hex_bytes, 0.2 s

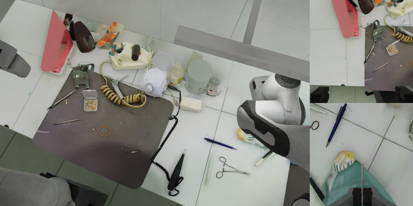R 382 976 337, 4 100 -1, -12 2 99, 2. L -463 768 409, 1 100 4, 93 0 -36, 78. Camera 1105, 0 93 36, 100 0 0

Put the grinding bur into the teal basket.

6B88048887FD80D7BEFFF800800800800800800000
